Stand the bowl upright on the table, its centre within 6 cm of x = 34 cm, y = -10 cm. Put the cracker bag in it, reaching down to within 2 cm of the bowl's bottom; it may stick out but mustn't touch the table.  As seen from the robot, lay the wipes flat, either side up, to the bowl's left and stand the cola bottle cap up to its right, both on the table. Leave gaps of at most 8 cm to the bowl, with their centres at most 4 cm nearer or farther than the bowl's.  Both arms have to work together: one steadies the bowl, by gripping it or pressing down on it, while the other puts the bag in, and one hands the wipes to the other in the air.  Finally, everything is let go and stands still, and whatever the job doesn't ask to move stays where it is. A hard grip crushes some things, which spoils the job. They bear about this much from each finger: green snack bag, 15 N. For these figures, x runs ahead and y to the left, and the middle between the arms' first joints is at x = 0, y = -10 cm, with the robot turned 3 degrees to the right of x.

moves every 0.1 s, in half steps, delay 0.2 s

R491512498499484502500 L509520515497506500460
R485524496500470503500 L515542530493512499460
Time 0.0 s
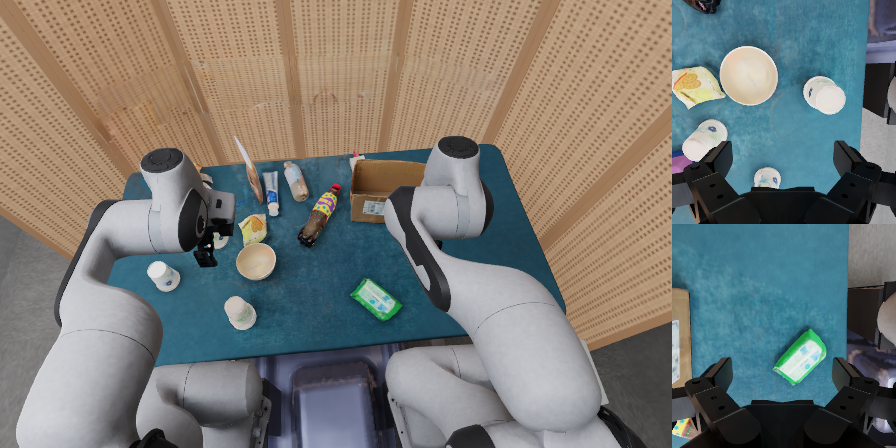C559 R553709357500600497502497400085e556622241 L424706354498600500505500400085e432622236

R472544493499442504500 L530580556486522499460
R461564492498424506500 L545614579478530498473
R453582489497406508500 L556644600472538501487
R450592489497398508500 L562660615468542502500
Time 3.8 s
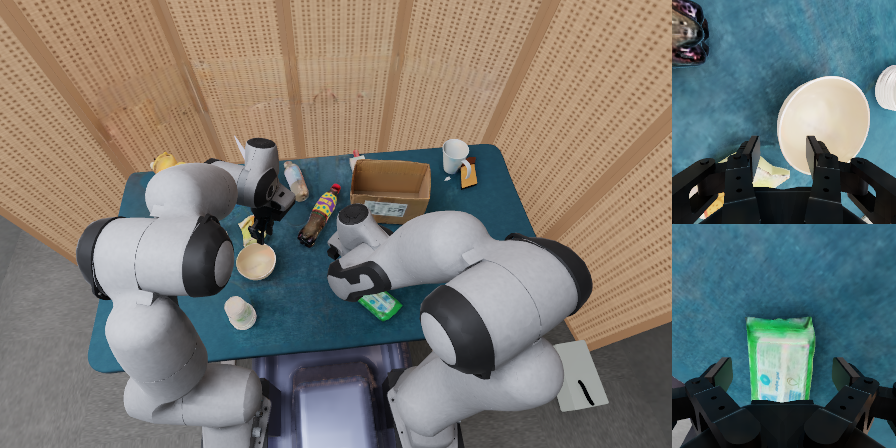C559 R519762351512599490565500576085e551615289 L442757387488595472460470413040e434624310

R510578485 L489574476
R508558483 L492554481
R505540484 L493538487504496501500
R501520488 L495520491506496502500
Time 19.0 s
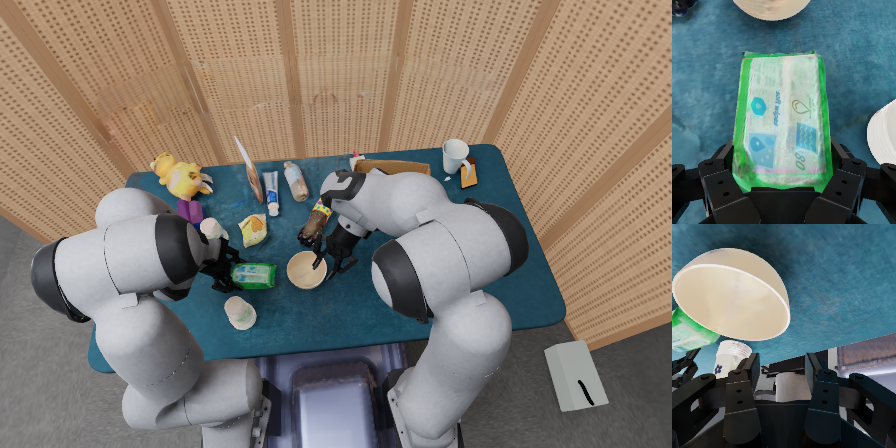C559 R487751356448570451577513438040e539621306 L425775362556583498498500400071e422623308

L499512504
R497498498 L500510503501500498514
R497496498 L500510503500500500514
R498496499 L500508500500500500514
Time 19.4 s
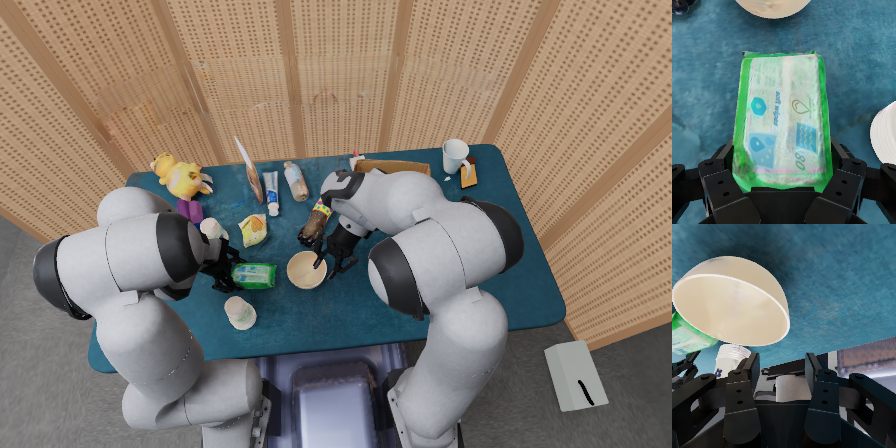C559 R488753356449570450577512438040e538621307 L425775363556583499498500400071e422624309

R500496497 L500506500500500500508
R500498497
hold
hold
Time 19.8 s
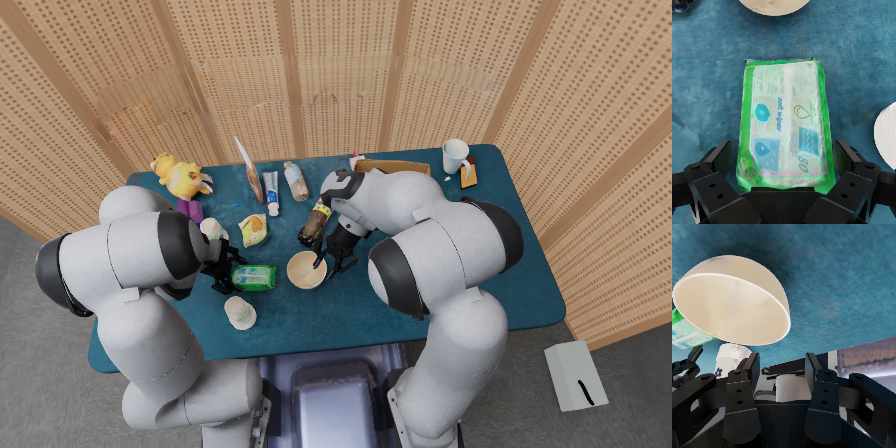C559 R488752356449570450577512438040e538621307 L425776363556583499498500400085e421624310

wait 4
R497514495 L497472500
R493532492 L493446499
R489554489 L491412508501514508500
R488576486 L490380515502528517500
R495582491 L501394534504552531500
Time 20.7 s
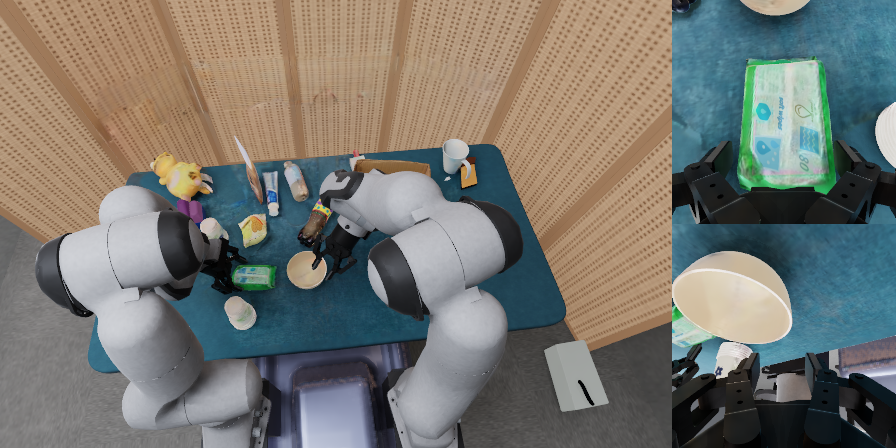C559 R486753356448569450577513438040e537622307 L425775364555583499497501400085e422624308

R499578494 L514420547509570543500
R503564502 L525454555514582550500
R504550508 L527484559519586553500
R503532512 L522498563526588551500
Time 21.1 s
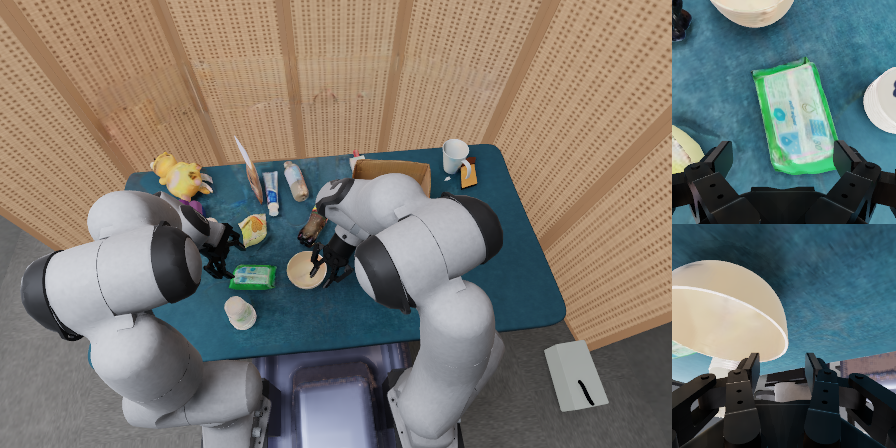C559 R485762353448569450577513438040e533624311 L424763370540591490468503405085e425619300

R502522514 L516502564533588549500
R500514516 L509504563536586541500
R499512514 L507506559538584535500
R500514513 L502506542533572526500
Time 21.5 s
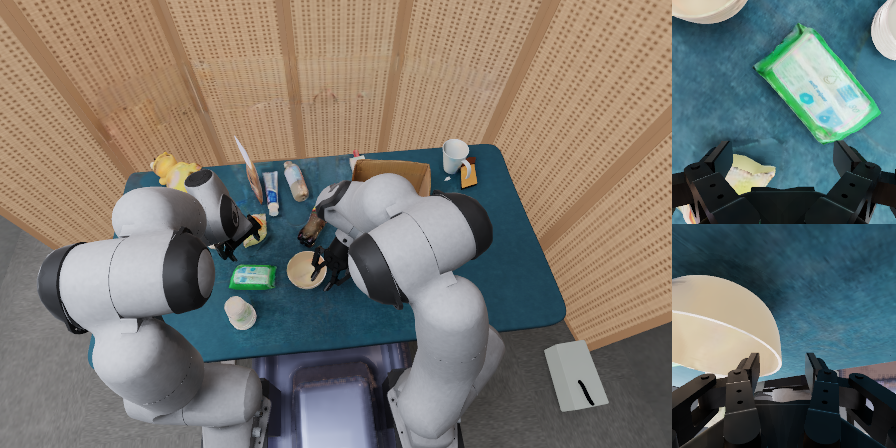C559 R485765352448569449577512438040e531626313 L429761381510599493428503430085e429619300

R501514511 L498506529530558521500
R501514508 L496504515520544516500
R502512507 L495502509516534512500
R501508506 L494500501509522507500
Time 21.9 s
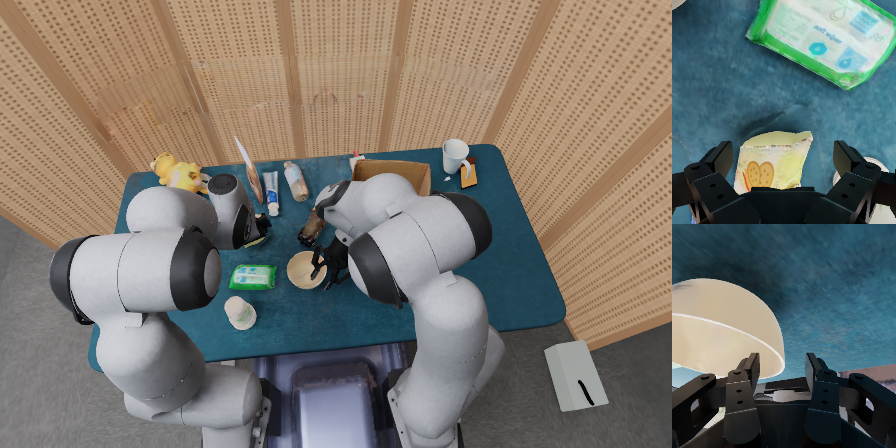C559 R485766353448570450577513438040e530626314 L431762390498599510408502460085e431620302

R500504503 L494498495505512507500
L492498491502506504500
L493500489502504504500
R498496499 L492500491
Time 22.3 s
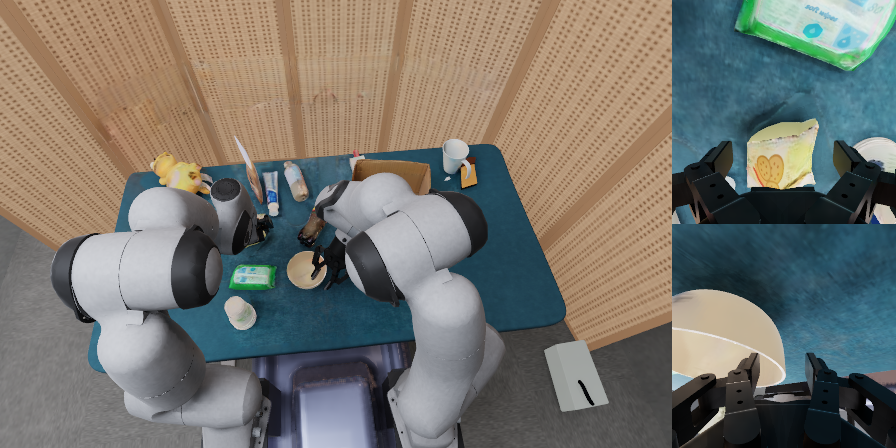C559 R485767354449570450577512438040e530627315 L431762392497599516405501470085e431620302

R500496497 L493500489
R500496497 L493500489
R500496497 L496498492
R501496498 L499496494
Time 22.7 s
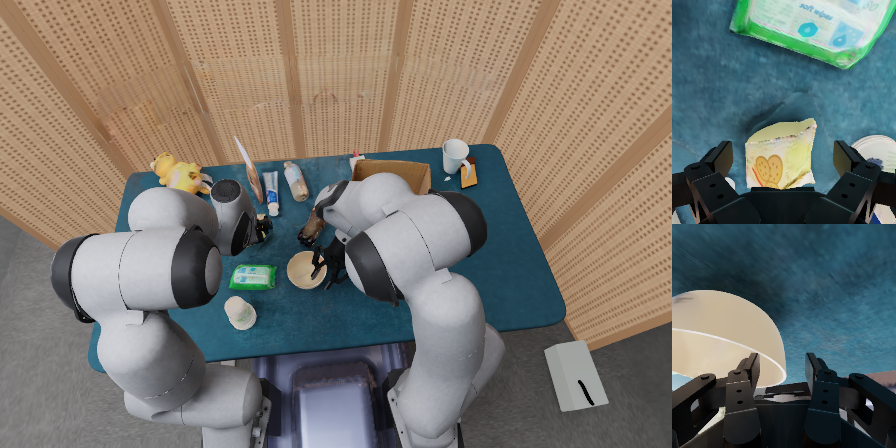C559 R485767354449570450577512438040e529627315 L430763391496599516404500472085e431620302

R501496498 L502494497
R501496498 L501492498
R501496498 L501492498
R501496498 L501492498
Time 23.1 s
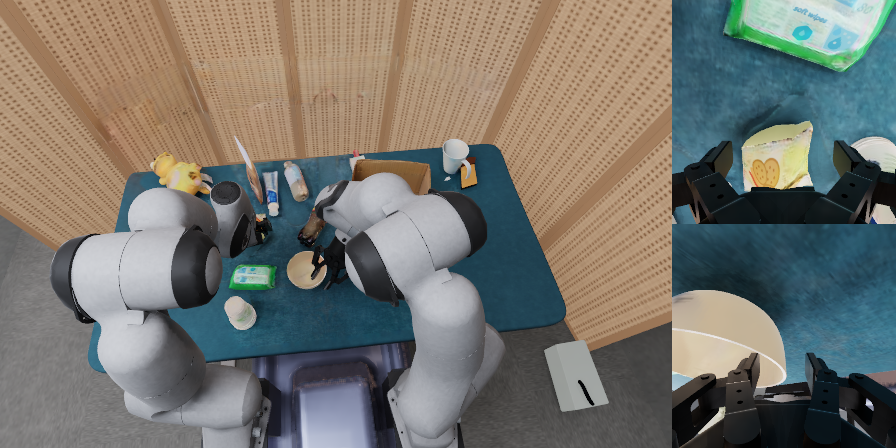C559 R485767354449570450577512438040e529627315 L430763391495599516404500473085e431620302

R501496498 L500494497
R501496498 L500496497
R501496498
R501496498
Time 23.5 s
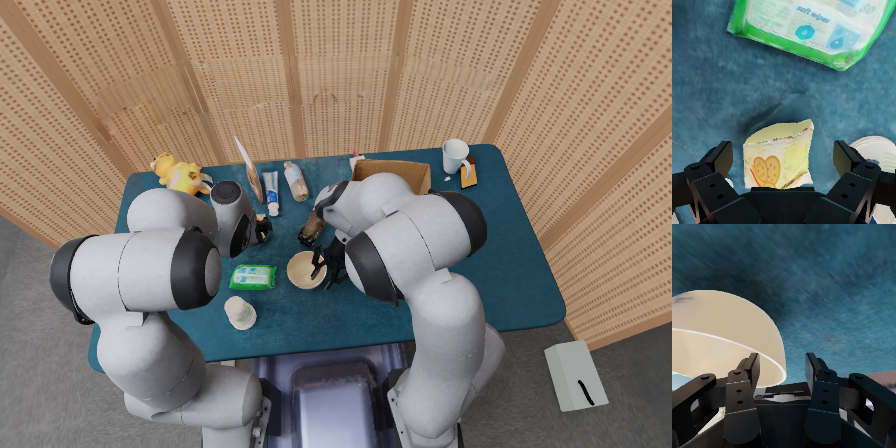C559 R485767354449570450577512438040e529627315 L430762391495598517404500472085e431620302

R500496497
hold
hold
R501500496
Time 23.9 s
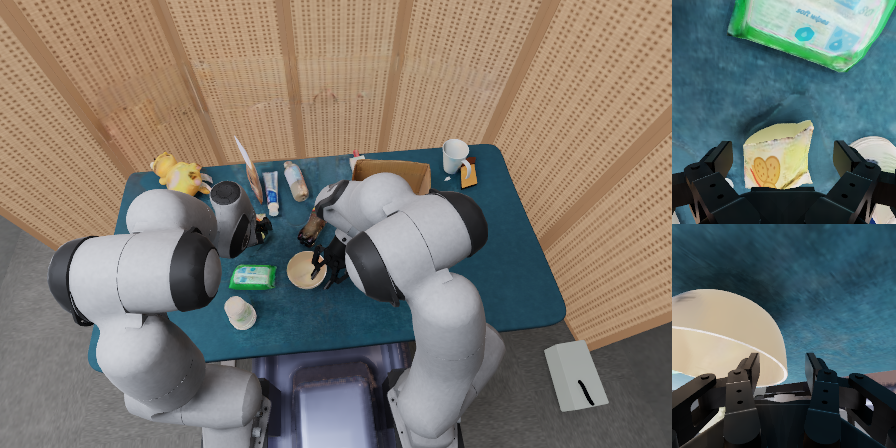C559 R485767354449570451577513438040e530627315 L430762390495598517404500472085e431620301

hold
hold
hold
hold
hold
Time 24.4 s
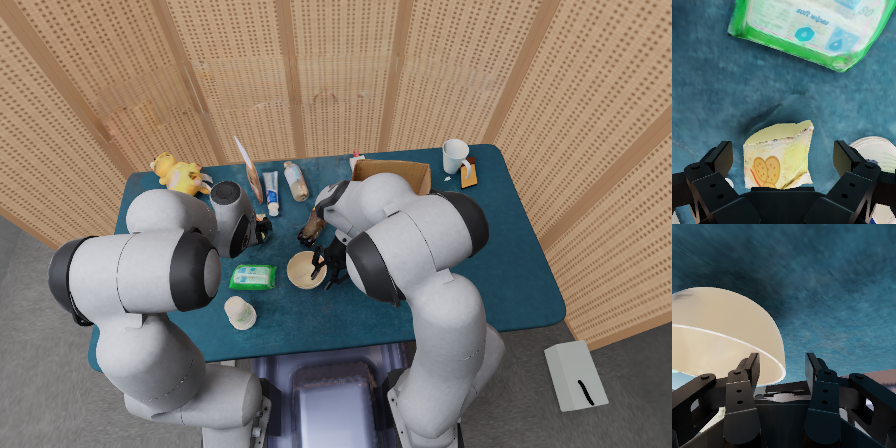C559 R485767354449570450577513438040e530627314 L430762390495598517404500472085e431620301

R500500500500500500460 L499518504
R500498500500500500460 L501532508
R500498500500500500462 L500556510
R500498500500500500477 L500576513
R500500500500500500493 L500582513
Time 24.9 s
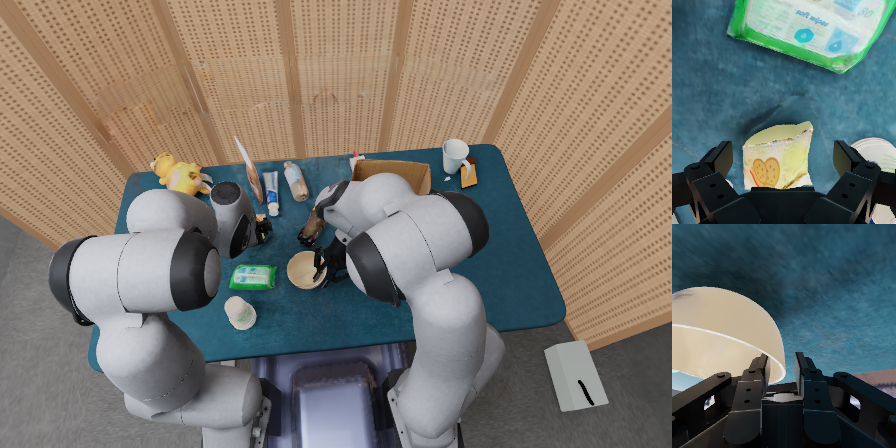C559 R485767354448570450577513438015e530627314 L430763390495599516404500472085e431620302

R500502500500500500494 L499580514
R500502500500500500494 L499568514
R500502500500500500494 L499554517
L506538525
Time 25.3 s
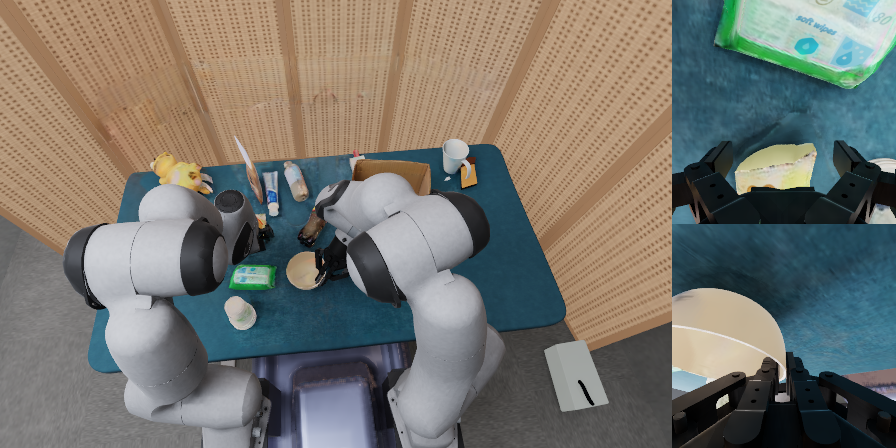C559 R485766354448570451577513438006e530627314 L430772388495599515404500472085e432623309

L514528531
L521522534
L526520535
L521520532
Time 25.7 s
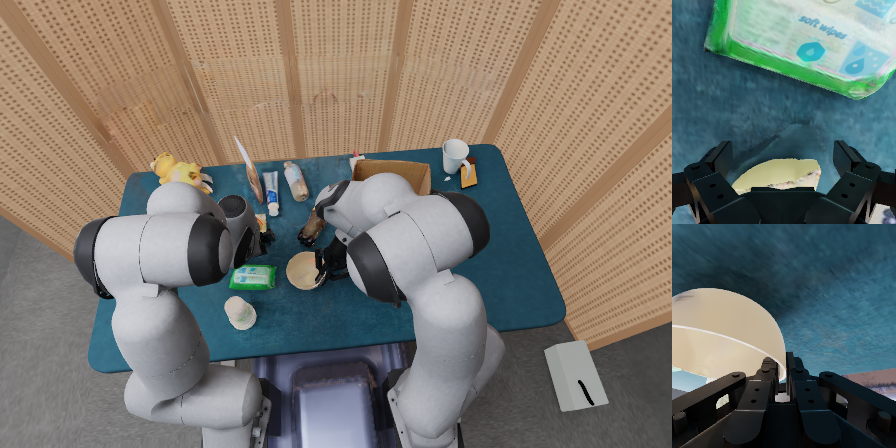C559 R485766354448570451577513438006e530627314 L431776388495599515404500472085e432626313

L512520527
L502520532
L498518539
L497516546
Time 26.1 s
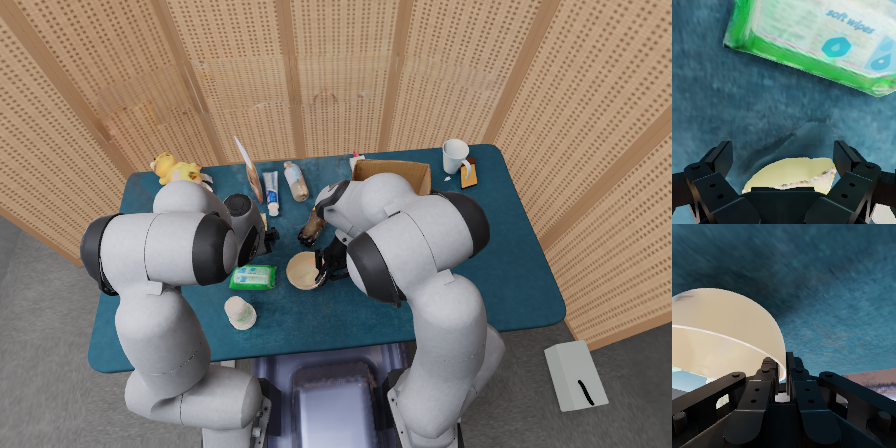C559 R485766354448570451577513438006e530627314 L434776390495599515404500472085e433626314

L497518549
L496518550
L494520549
L496520548
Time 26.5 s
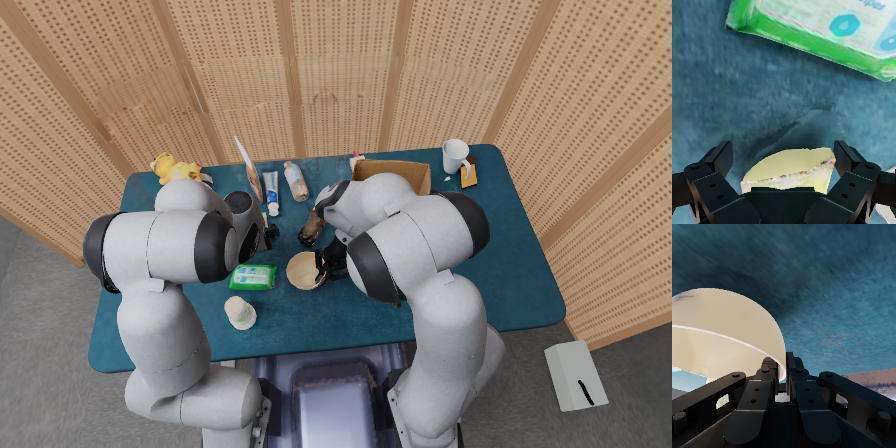C559 R485766354448570451577513438006e530627314 L434776393495598517404500472085e434627315

L496520548
L497520546
L497518546
L499518537
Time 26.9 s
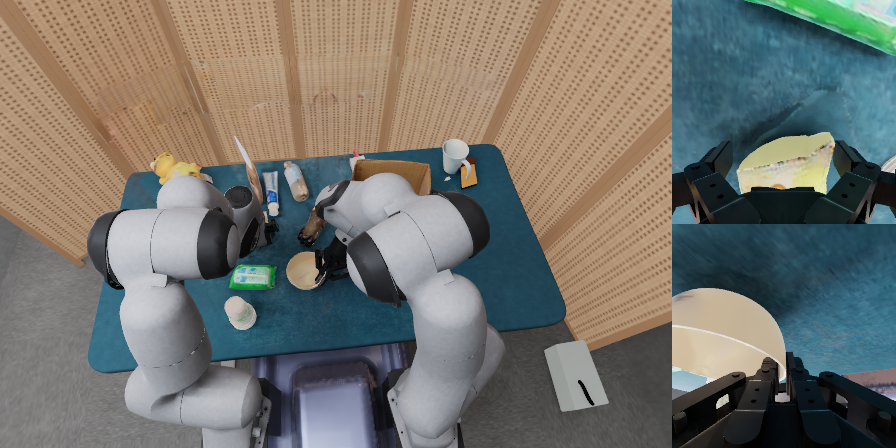C559 R485767354448570451577513438006e530627314 L433776398495598517404500471085e434628317

L499518530
L501520521
L502518517
L502518517498502499492
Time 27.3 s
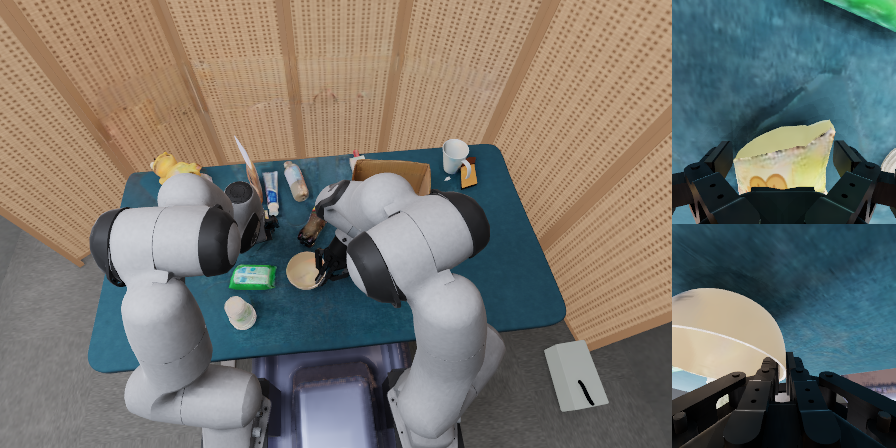C559 R485767354448570451577513438006e530627314 L432776401494598517404500471085e433629319

L502516517498502499492
L500516516498502499494
L500514510
L494500501
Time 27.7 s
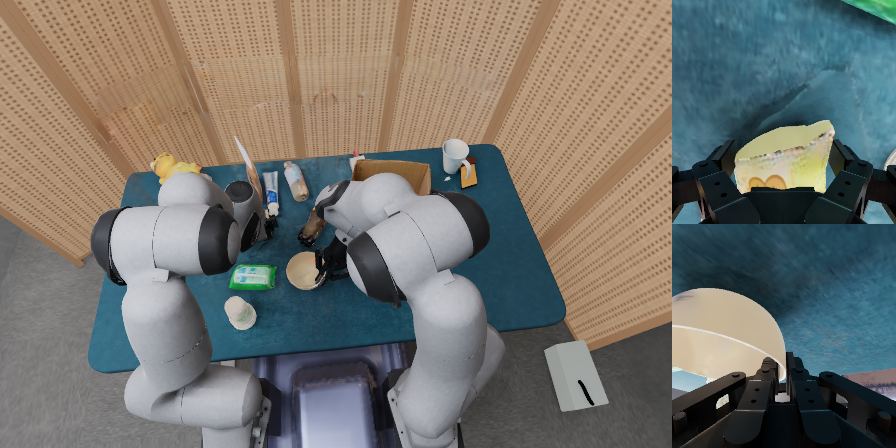C559 R485767354448570451577513438006e530627314 L433776402495598517404500471077e433630319

L489482494
L481454485
L473430479
L474418475
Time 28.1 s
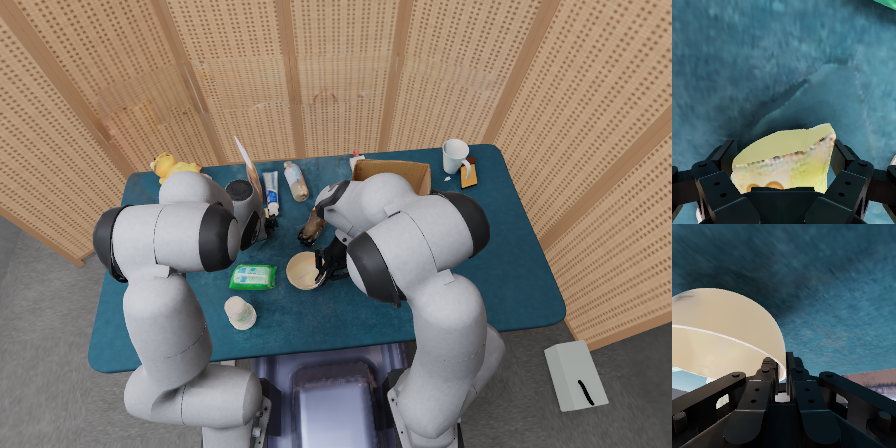C559 R485767354448570451577513438006e530627314 L432778403495599516404499472077e432631321

L478410470
L488426467
L497446465
L503464467
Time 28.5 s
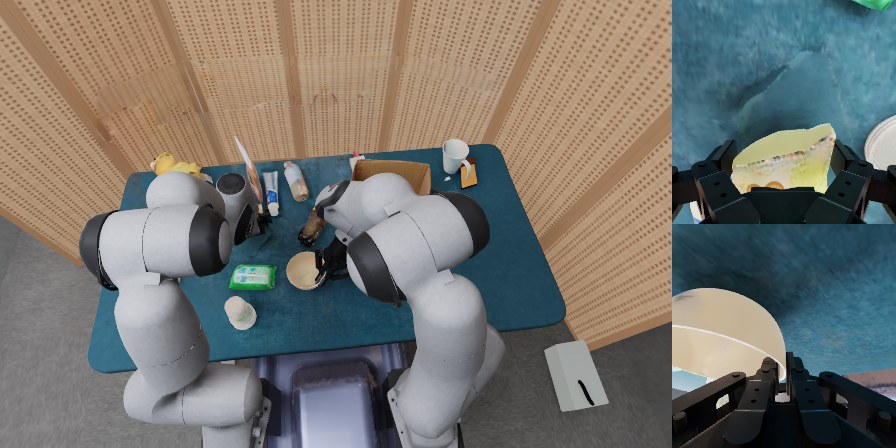C559 R485767354448570451577513438006e530627314 L428771403494599516404499472077e430628317

L505476468
L505480471
L504478475
L502478484
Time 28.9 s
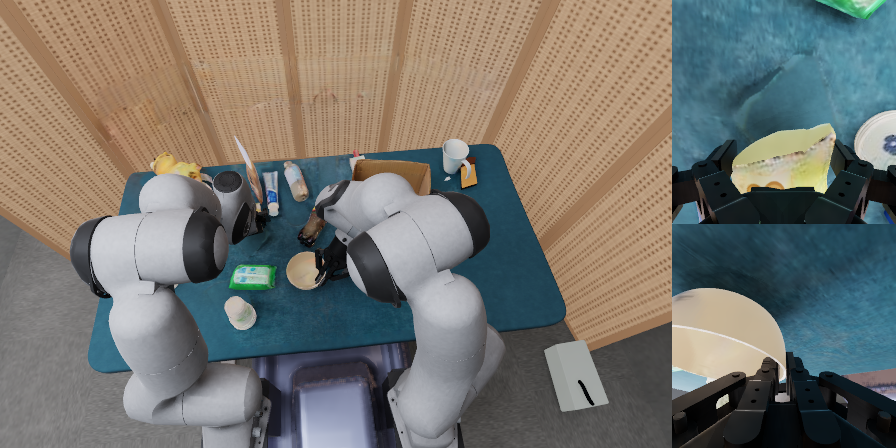C559 R485767354448570451577513438006e530627314 L427769402495599516404499472077e430626313

L501482493
L501490498
hold
L500506503
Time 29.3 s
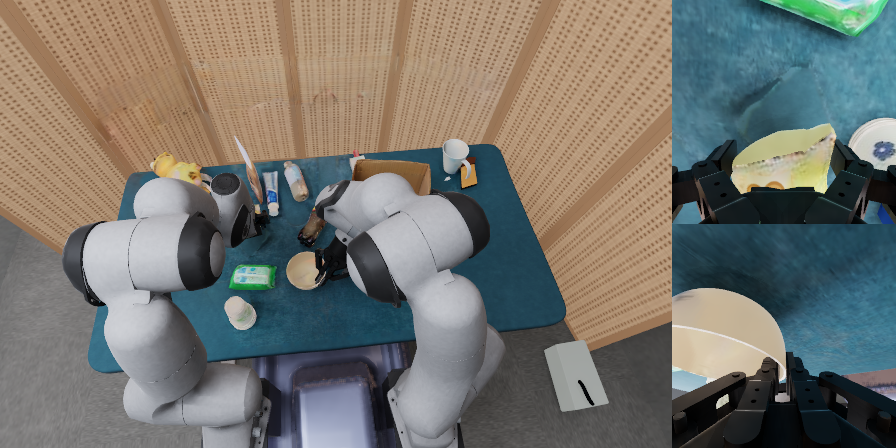C559 R485767354448570451577513438006e530627314 L428766399495599516404500472077e430624310

L501508506
L501508506
L501508506
L501508506
L501508506
L501508506
L499506507
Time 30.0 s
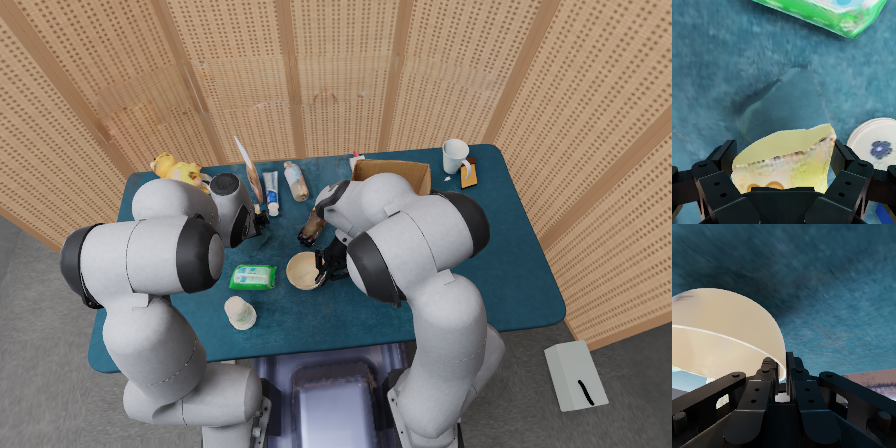C559 R485767354448570451577513438006e530627314 L428765398495599516404500472077e430623309

L499504507
L500500510
L498498509
L499498507
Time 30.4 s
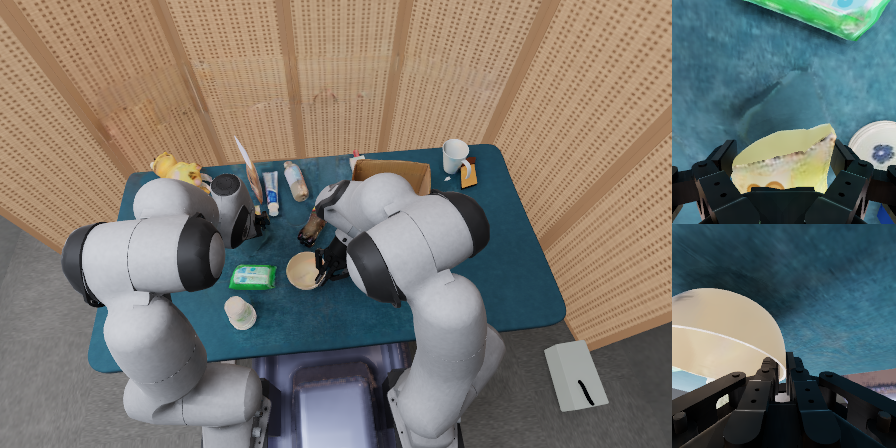C559 R485767354448570451577513438006e530627314 L428766398495599516404500472077e430624309

hold
hold
hold
hold
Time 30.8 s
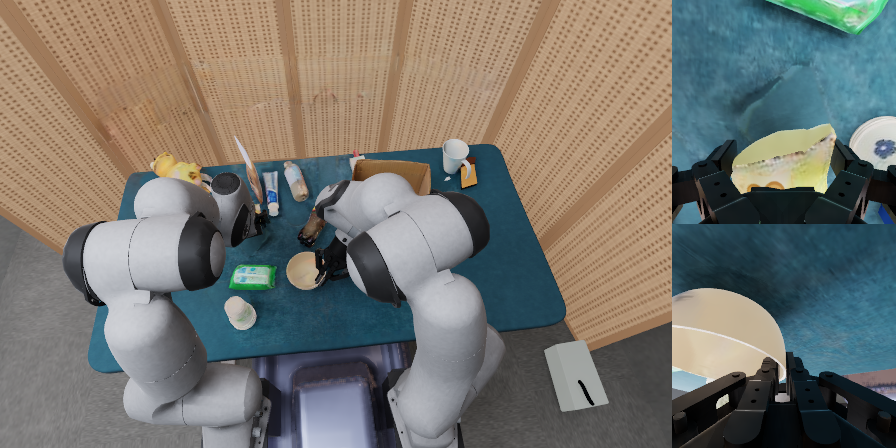C559 R485767354448570451577513438006e530627314 L428766399495599516404500472077e430624310

L504488495499512502500
L509474489498522503500
L515454481495538503500
L521432473493548505500
L525406461492564507500
L524386453491576508500
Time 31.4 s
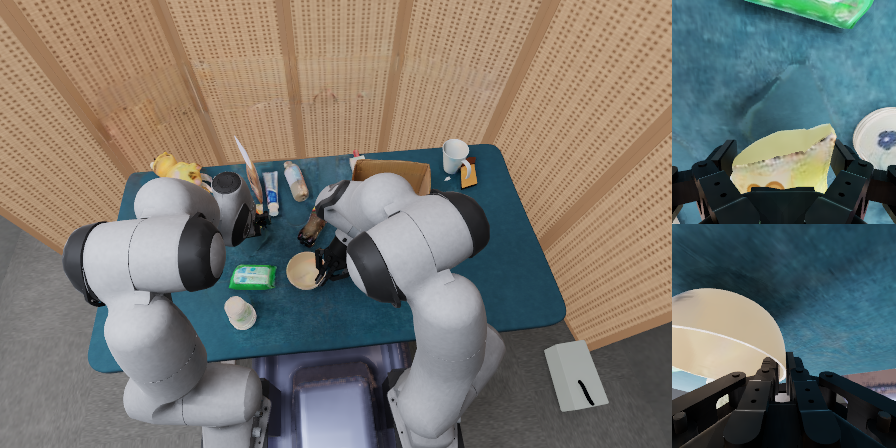C559 R485767354448570451577513438006e530627314 L429765399496599516401498484077e430623308

L526378441489586511500
L527380430489590514500
L532394421488592519500
L534410415487590523500
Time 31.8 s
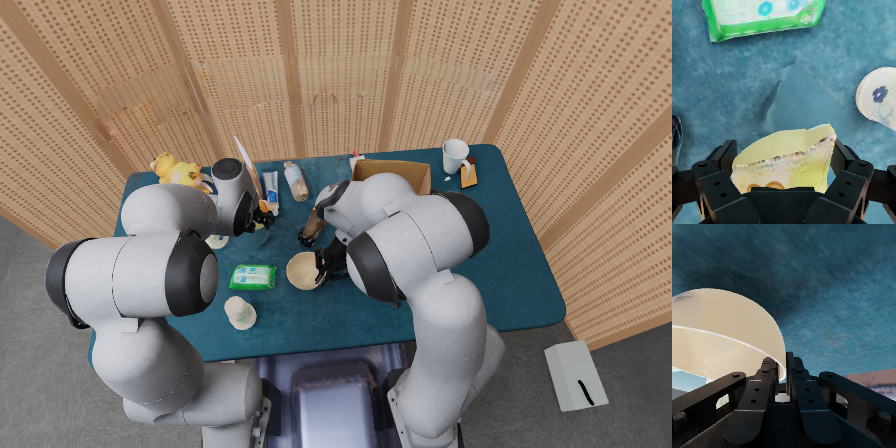C559 R485767354448570451577513438006e530627314 L434752397497599512403494523077e431619298

L539438408488590531500
L539458408492590539500
L539478408495588545500
L537490407500588548500
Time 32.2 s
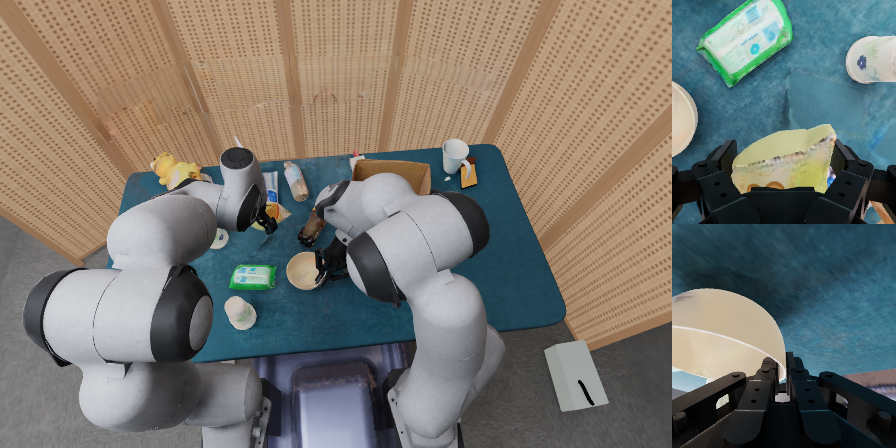C559 R485767354448570451577513438006e530627314 L441739389492599508425489565077e432615285

L540496404504584554500
L539498401507580559500
L539508398515562565500
L541516400522544569500
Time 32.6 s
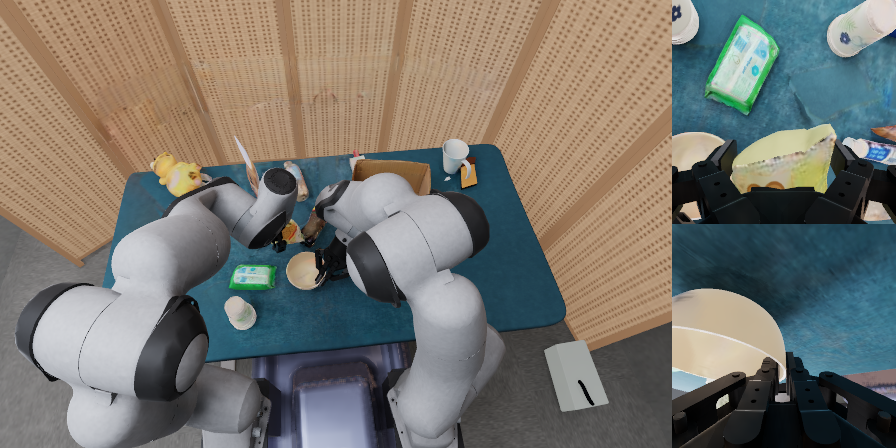C559 R485767354448570451577513438006e530627314 L451739378474595515464476590077e433614277

L524538425522524550500e522502497
L506556454518512532500e524504534
L487564484510504516500
L474568500505498509500
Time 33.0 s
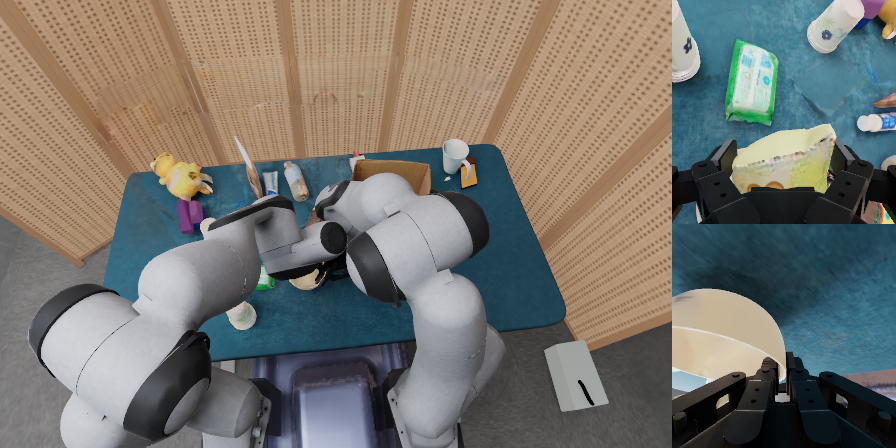C559 R485767354448570451577513438006e530627314 L460743365454584530496464593077e436614273

L478562505503496505500
L485554509505498504500
L492540514506500502500
L493532515507500501500
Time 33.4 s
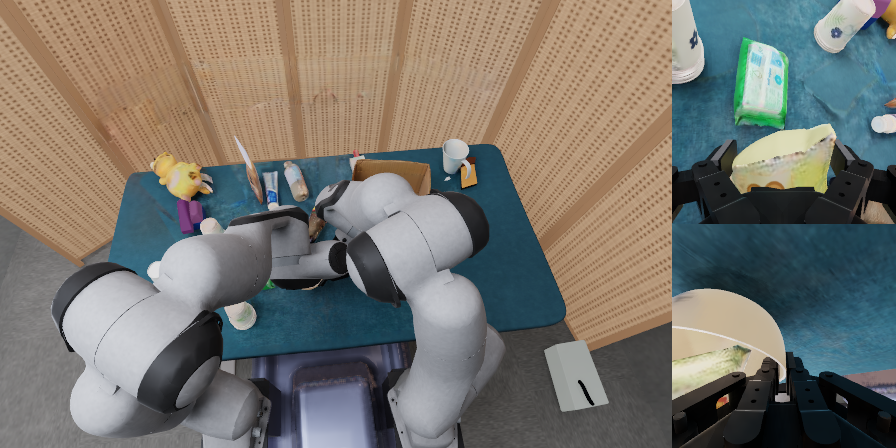C559 R485767354448570451577513438006e530627314 L459752362450581531498463593077e439615280

L493524515508500499500
L493520515507500498500
L492514514506500499500
L492508514506498499500
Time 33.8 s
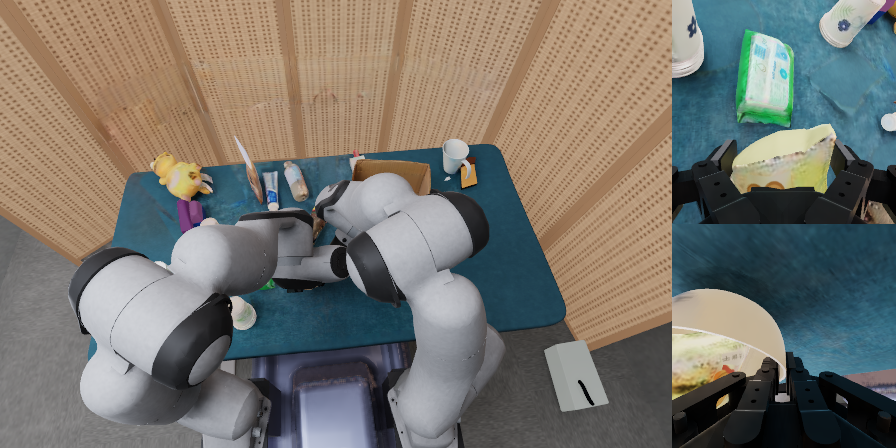C559 R485767354448570451577513438006e530627314 L459757362450581531499463593077e440616286

L492504514507498501500
L490504513507500501500
L491502511507500501507
L491502511507500501507
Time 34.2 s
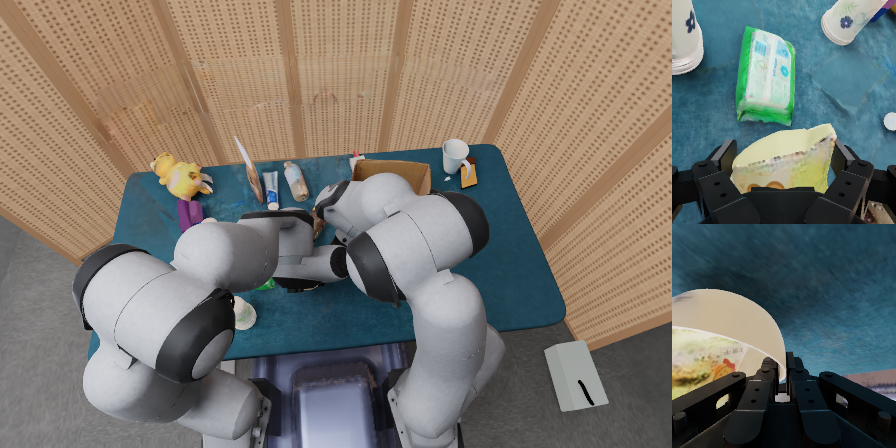C559 R485767354448570451577513438006e530627314 L459758362450581531499464593077e441616287

L491502508506500499507
L496502505
hold
hold
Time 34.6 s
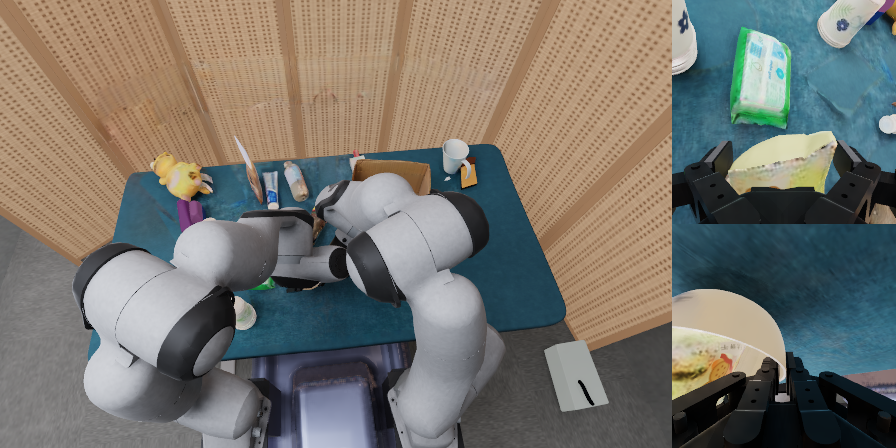C559 R485767354448570451577513438006e530627314 L458758364449580533498461592084e441616288

hold
hold
hold
hold
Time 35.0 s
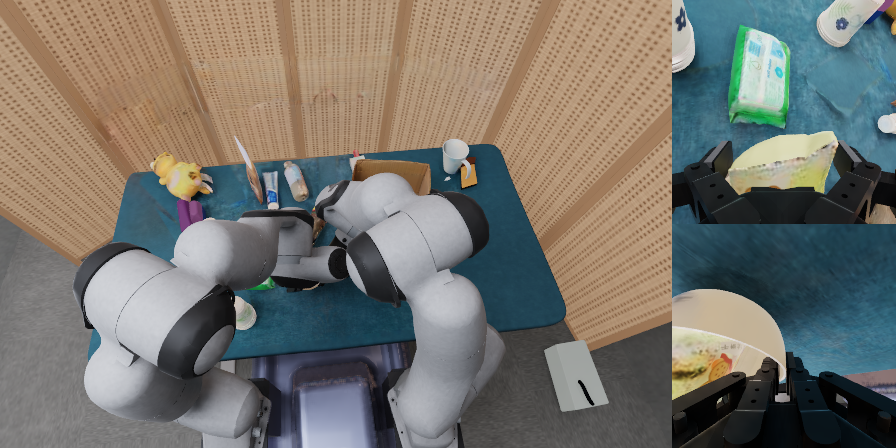C559 R485767354448570451577513438006e530627314 L458758364450580533498461592085e441617288

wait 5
L485490493
L474480487
R502500501500502500530 L465452483
R502498501500502500530 L461422482
R502498501500502500530 L428404466498480496500
R500492500500500500518 L397396450497458490500
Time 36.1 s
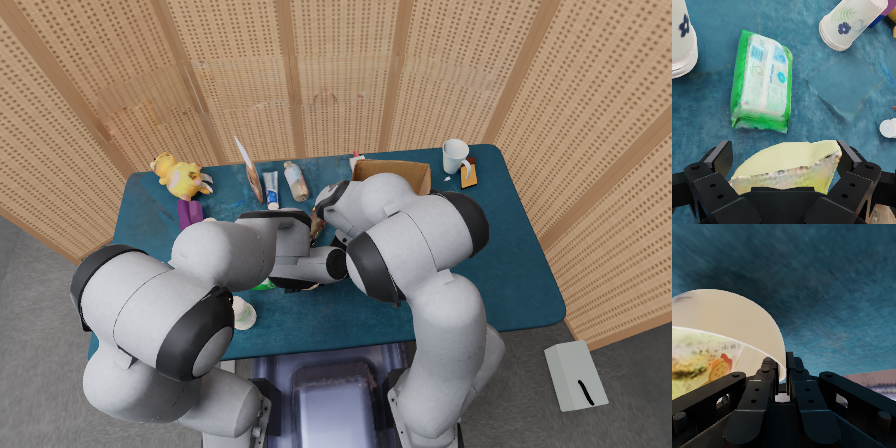C559 R485767354448570451577513438012e530627314 L456758363449580533498461592085e440616286

R498472503500500503505 L386408448498430486500
R496454505 L395428453496412482500
R497430508 L419448464497402478500
R499408507502500501500 L442466477494396475500
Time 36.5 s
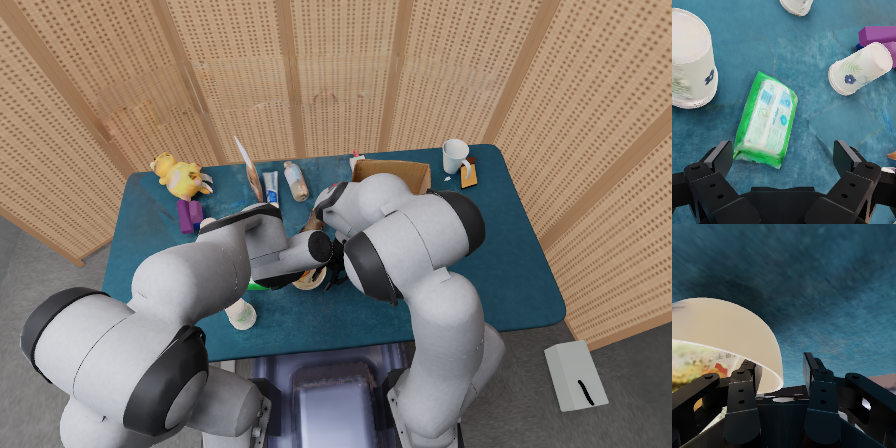C559 R485769354449571451577512438036e529627315 L443746359447582520474461588085e434614272

R501394547507496491500 L458472492500392474500
R504388582512492481500 L469474504501388476500
R503400629518488474540 L474478513503388477500
R502420656522486469540 L480482520504388475500
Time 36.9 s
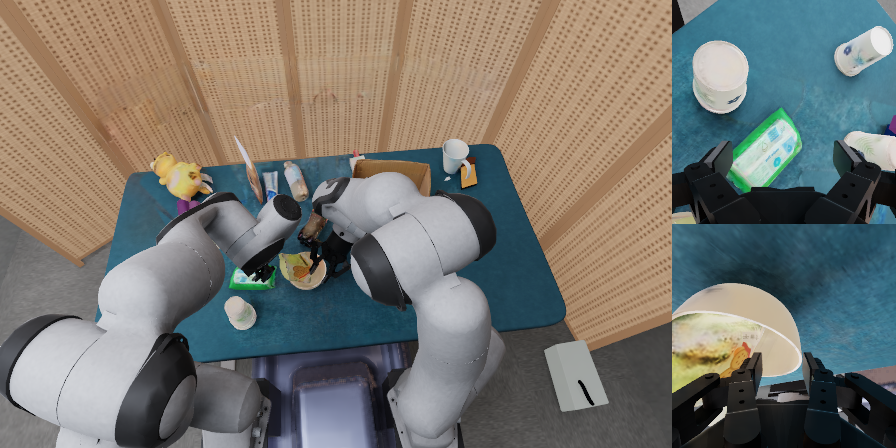C559 R484761359450573453578513439036e532625312 L432740356454589495428466561085e431614267

R502452672526484464540 L485484526507388478500
R503480681525482461535 L489486530510388480500
R506504677525482461522 L494484531514388486500
R507520676522484462510 L498484532514388488500
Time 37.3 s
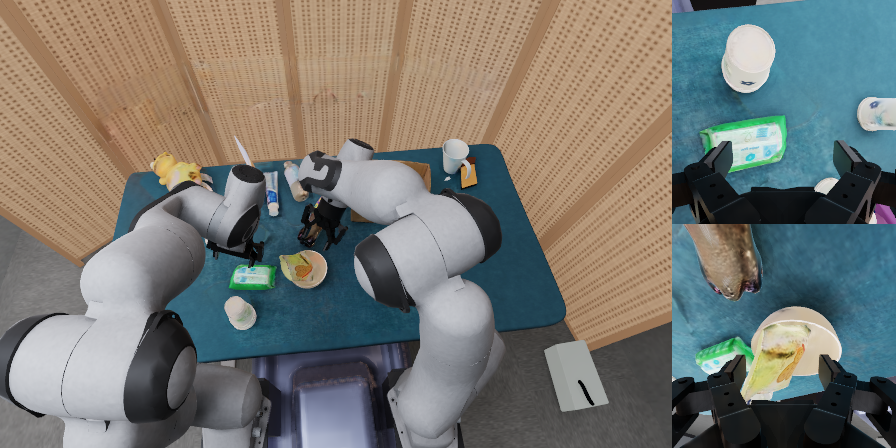C559 R482749382463585462583512445069e532626313 L426737359472594480404473509085e430614270

R509522650519486466500 L502484532517388491500
R512518627516490470500 L506484535519390492500
R517506595511492476500 L506484538522390495500
R519496573509496479500 L506486541525390494500
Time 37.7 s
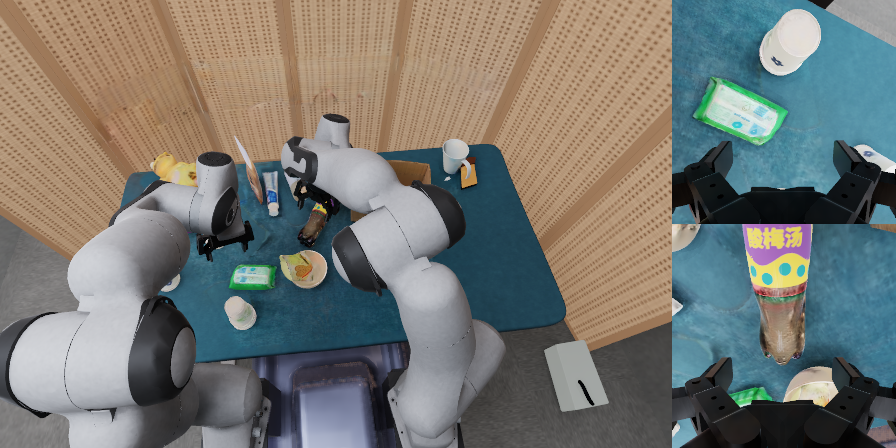C559 R480752406478594472588507453085e524634322 L422735363487597479415478452085e429614272

R521486544505498484500 L506484541525390494500
R523480526503500487500 L506482538527390495500
R524478511500500490500 L508482532524402496500
R525478504499502492500 L511482524522412497500
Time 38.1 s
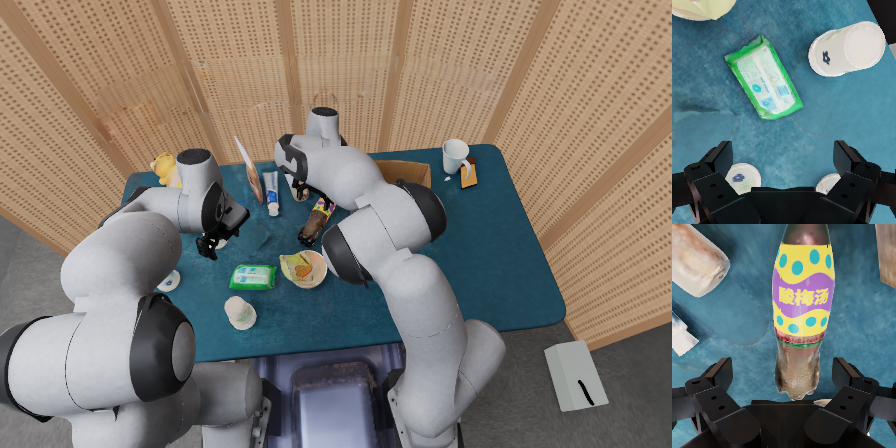C559 R479755416485596477590504456085e520641327 L420734369496599487456487411085e429614272

R523478503497502490500 L516484515518432496500
R524478501497502490500 L518484506517446495500
R519480502499502492500 L518486499511466493500
R512484501 L519488495508482493500
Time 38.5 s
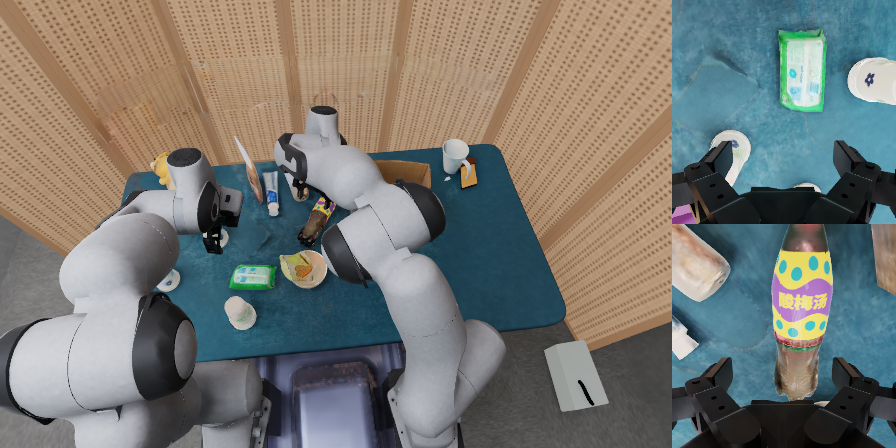C559 R480754417486596477590502456085e519641328 L418733374497600496499496400085e429614272

R505490497 L519488492505492494500
R502494494 L522490492505496494500
R499496494 L522490492503498492500
R499498494 L522490492503498492500
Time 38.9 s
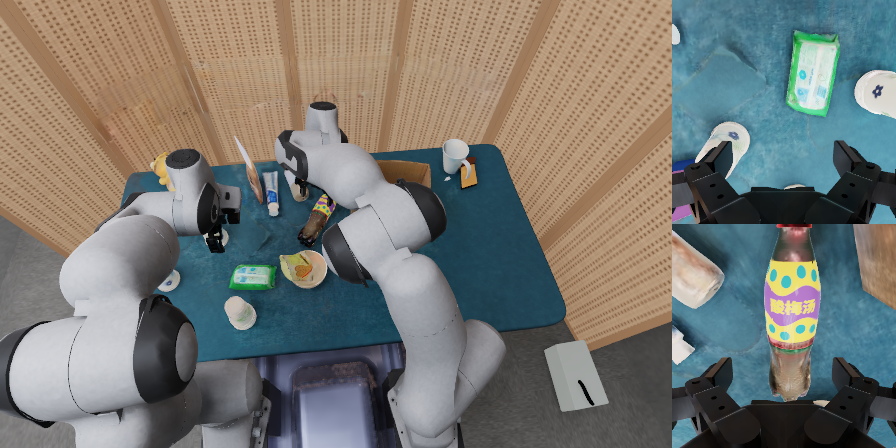C559 R482753418489597477590499456085e520641328 L418733375497600498509498400085e430614271

R499498494 L517490491504500495500
R499500494 L511492493
R499500494 L507496495
R499502494
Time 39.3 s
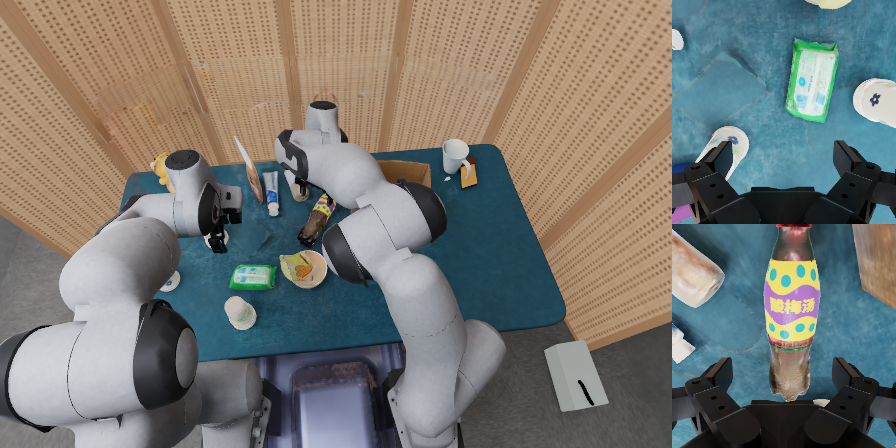C559 R482752418489597477590499456085e520641327 L420732374499600499511499401085e430614269

R499502494
R498502496 L499504504
L499504504
L499502504
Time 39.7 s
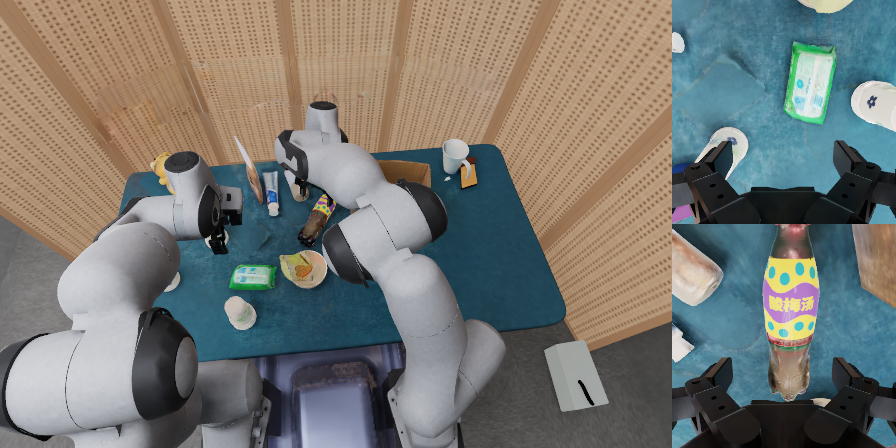C559 R482752417489597476590499456085e520641327 L421731373499600500511500401085e430614267

L499502504
L499502504
L499502504
L499502504
